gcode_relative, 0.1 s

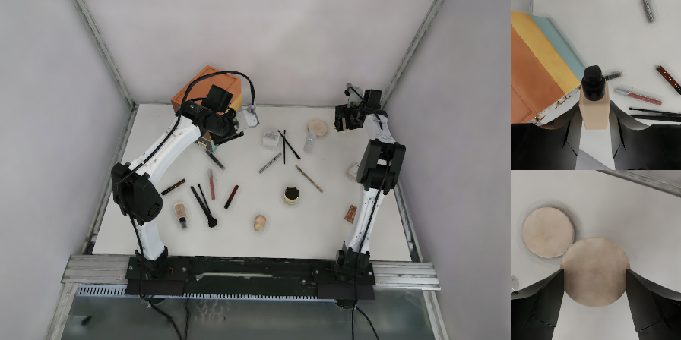R 593 -378 79, 69 22 -69, 30 -95 0, 73. L 401 100 224, 46 -31 -83, -87 -33 -36, 32. Camera -196 -7 989, 52 0 -86, 2 -100 1

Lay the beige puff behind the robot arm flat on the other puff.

T1 G91 G1 X4.0 Y9.5 Z2.0 A0.4 B-0.6 C3.8 S67.6
T2 G91 G1 X12.0 Y6.1 Z7.6 A-2.8 B-1.3 C2.7 S0.0
